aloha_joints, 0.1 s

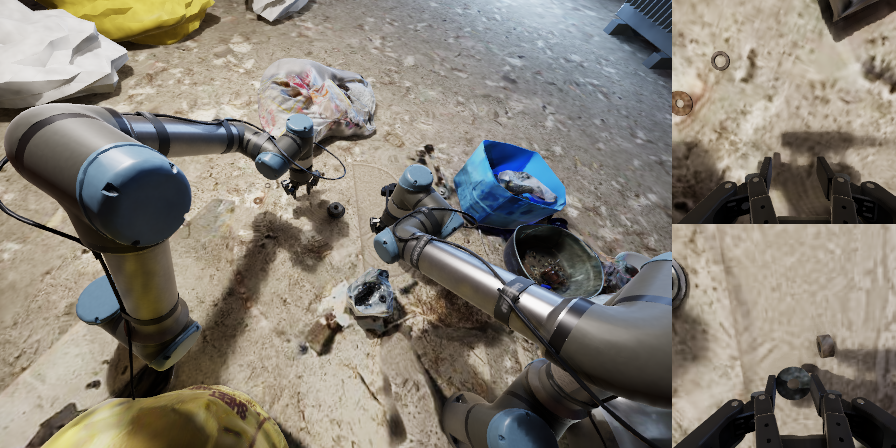R joints -40 -111 -105 -55 92 35, 459 -121 58, 0 0 -100, 26 -97 0, 40. L joints -103 -113 -104 -55 89 -57, 525 210 50, 0 0 -100, 69 -72 0, 52. Camera 1 0 850, 49 6 -87, 29 -95 10
[-1.803, -1.967, -1.815, -0.959, 1.559, -1.002, 0.59, -0.689, -1.938, -1.836, -0.954, 1.599, 0.616, 0.46]

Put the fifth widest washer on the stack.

[-1.645, -1.867, -1.995, -0.881, 1.567, -0.755, 0.60, -0.689, -1.938, -1.836, -0.954, 1.599, 0.616, 0.36]
